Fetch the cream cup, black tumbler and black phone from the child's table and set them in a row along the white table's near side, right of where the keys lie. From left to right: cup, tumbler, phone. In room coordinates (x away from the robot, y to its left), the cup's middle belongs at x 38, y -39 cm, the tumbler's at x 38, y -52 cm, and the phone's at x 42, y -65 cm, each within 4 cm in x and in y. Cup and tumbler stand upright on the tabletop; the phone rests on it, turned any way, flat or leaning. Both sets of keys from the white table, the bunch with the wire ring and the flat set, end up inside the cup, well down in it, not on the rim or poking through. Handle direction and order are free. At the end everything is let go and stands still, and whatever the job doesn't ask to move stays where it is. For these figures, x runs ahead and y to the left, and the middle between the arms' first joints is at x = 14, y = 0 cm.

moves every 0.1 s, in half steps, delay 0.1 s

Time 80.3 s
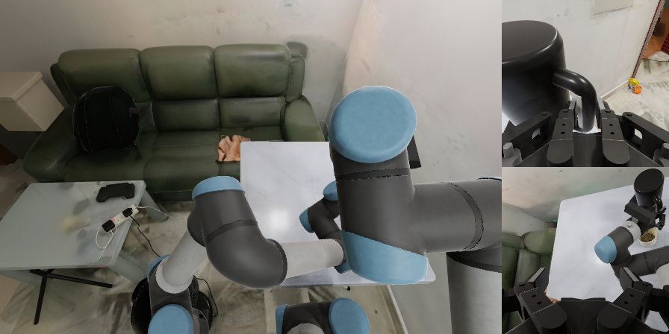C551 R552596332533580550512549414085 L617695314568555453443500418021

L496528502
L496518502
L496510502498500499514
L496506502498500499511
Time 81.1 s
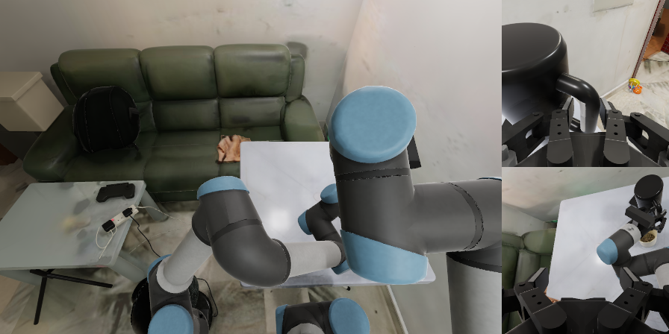C551 R552596332533580550512549414085 L617699314569554452443500418032

hold
hold
hold
hold
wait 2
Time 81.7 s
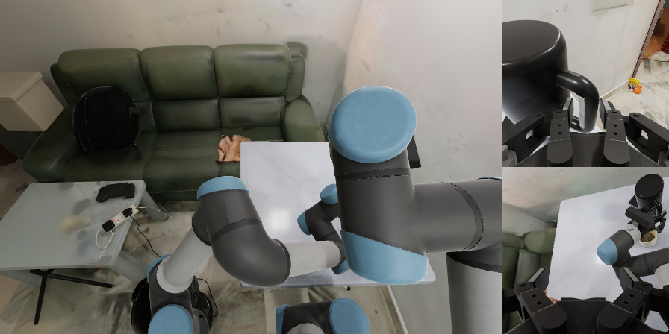C551 R552596332533580550512549414085 L616699314569555452443500418032

hold
hold
L501496498
L501496498
L501496498
L501496498
L501496498
L501496498
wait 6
L489498509
L478496516
L458494530
L439492543
L419484557500500500505
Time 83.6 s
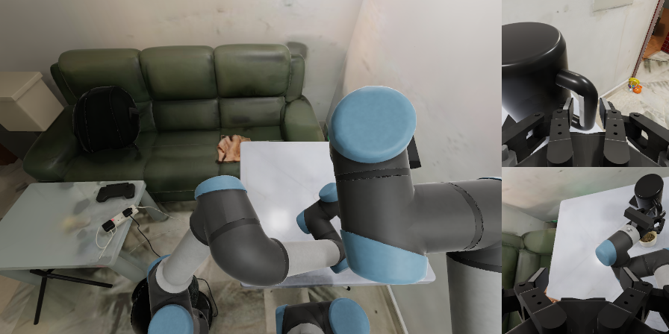C551 R552596332533580550512549414085 L614698316569554452443500418032

L407476568500500500505
L393450584500500500522
L381426598499500502522
L376408607499500502540
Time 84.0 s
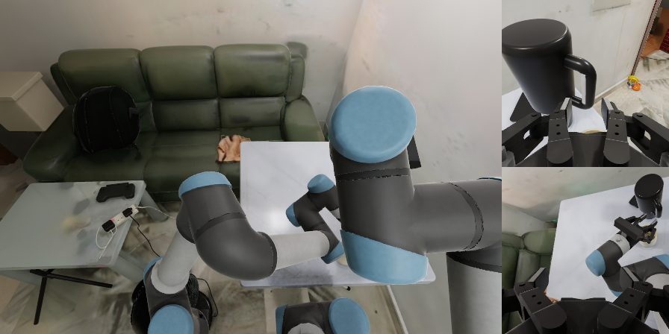C551 R552596332533580550512549414085 L603693325569554452443500418038

L374396613499498502540
L384402603499498502533
L395408594500498500530
L418428574500500500515
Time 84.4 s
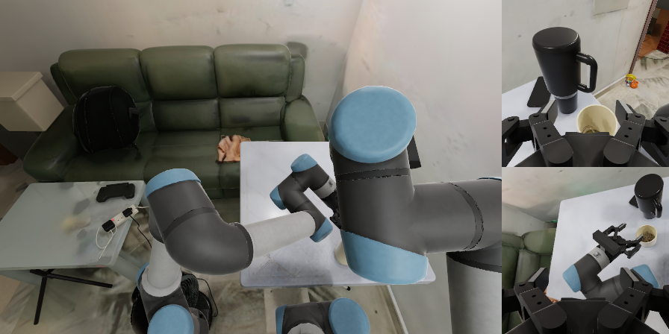C551 R552596332533580550512549414085 L589681337569555452443500418078

L435444557500500500507
L457464537
L473480525
L485490514
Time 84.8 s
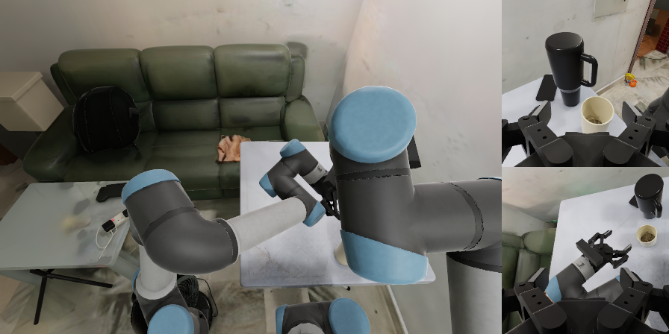C551 R552596332533580550512549414085 L582675343569555452443500418085

L492496509
L495498506
L496500505
L497500503
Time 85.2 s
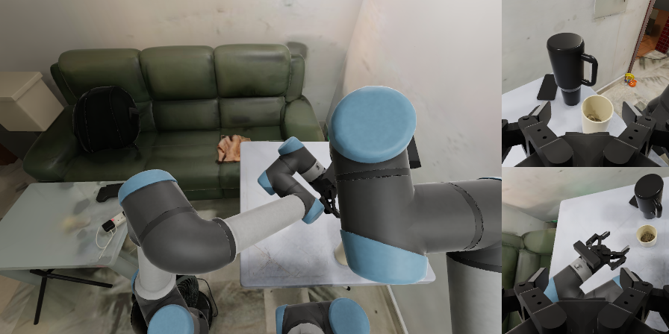C551 R552596332533580550512549414085 L581674344569555452443500418085

hold
hold
hold
hold
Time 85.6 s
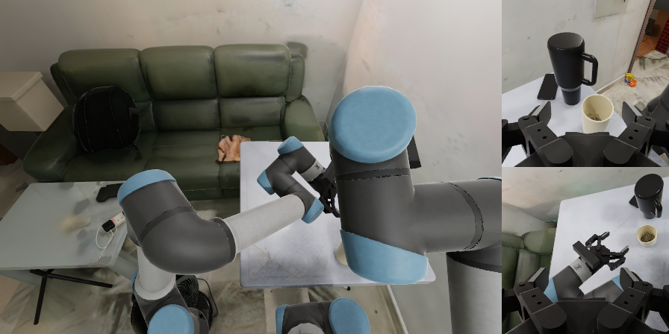C551 R552596332533580550512549414085 L581674345569555452443500418085

hold
hold
hold
hold
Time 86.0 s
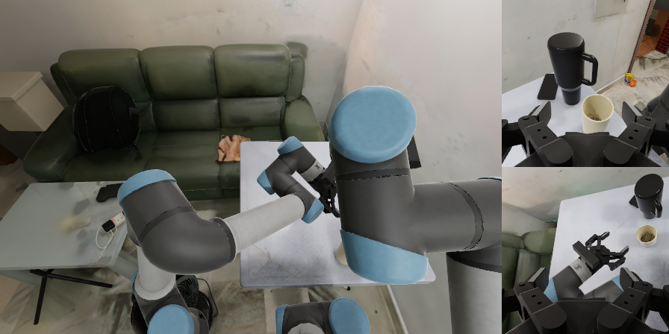C551 R552596332533580550512549414085 L581674345569555452443500418085

hold
hold
hold
hold
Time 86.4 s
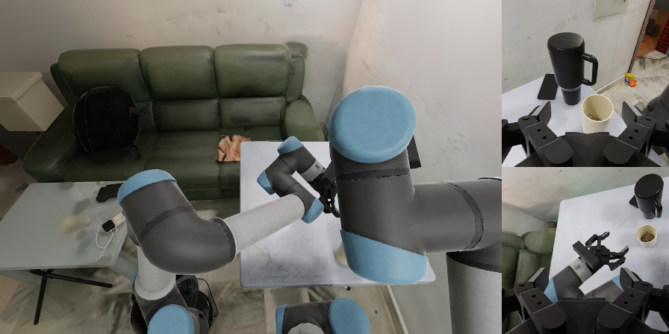C551 R552596332533580550512549414085 L581674345569555452443500418085

hold
hold
hold
hold
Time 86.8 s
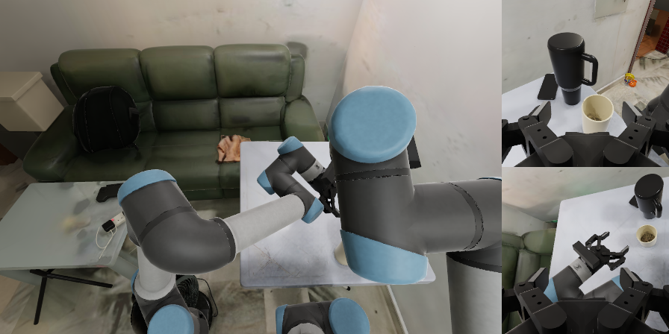C551 R552596332533580550512549414085 L581674345569555452443500418085

done
